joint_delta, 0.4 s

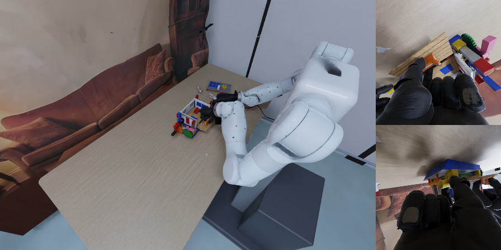R joints -86 -41 47 -77 -42 -19 -39, 424 -191 60, 11 88 -46, -97 -1 -26, 13, tips 13 -136 185, 8 -159 187, -6 -136 119, 4 -135 105, 26 -135 103. L joints 74 -82 -34 -98 100 25 -59, 394 -47 74, -8 -27 -96, 100 2 -9, 13, tips 22 140 187, 22 165 184, -2 143 106, 14 142 90, 40 133 86. Camera 75 610 843, 39 -54 -75, -81 -59 0

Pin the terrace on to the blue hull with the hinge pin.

R500496499496499508504487t500500500i500500500 L500499499501499502500487t500500500i500500500l500500500
